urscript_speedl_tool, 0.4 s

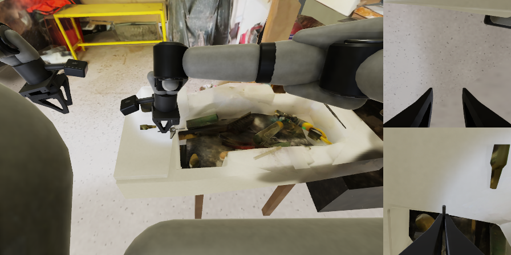R -82 402 377, -14 99 -4, -18 1 98, 3. L -340 326 395, 17 99 3, 18 0 -98, 33. Base. Camera 352, 0 72 69, 100 0 0

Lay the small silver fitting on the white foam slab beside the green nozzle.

speedl(in_tool([0.180, -0.052, 0.043, 0.04, 0.00, -0.43]), a=5) # right
rq_move(255) # right
speedl(in_tool([0.000, 0.001, 0.000, 0.00, 0.00, 0.00]), a=5) # left
rq_move(160) # left
set_base([0.000, 0.000, 0.000])
